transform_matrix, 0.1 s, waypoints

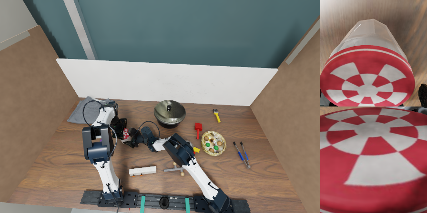R 356 283 37, 14 96 -24, 99 -15 -1, 74. L 360 294 105, 1 -20 -98, 100 3 1, 91. Camera -84 45 882, 67 1 -74, 5 -100 2
right matrix: 0.046 0.988 0.145 0.356 0.240 -0.152 0.959 0.283 0.970 -0.009 -0.244 0.037; gripper: 0.074
left matrix: -0.024 1.000 0.014 0.360 0.980 0.026 -0.196 0.294 -0.197 0.009 -0.980 0.105; gripper: 0.091

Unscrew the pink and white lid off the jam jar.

right matrix: 0.045 0.988 0.151 0.356 0.243 -0.157 0.957 0.283 0.969 -0.006 -0.247 0.037; gripper: 0.055
left matrix: -0.013 1.000 -0.008 0.359 0.981 0.011 -0.194 0.294 -0.194 -0.010 -0.981 0.102
